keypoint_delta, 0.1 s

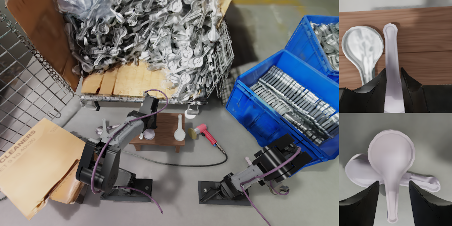R 447 970 232, 18 98 -11, -88 11 -47, 43. L -96 832 428, 2 84 54, 100 1 -5, 21. Camera 1006, 0 86 51, 100 0 0

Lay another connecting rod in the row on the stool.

R500500500504499502496500498 L500500500479500501521501499
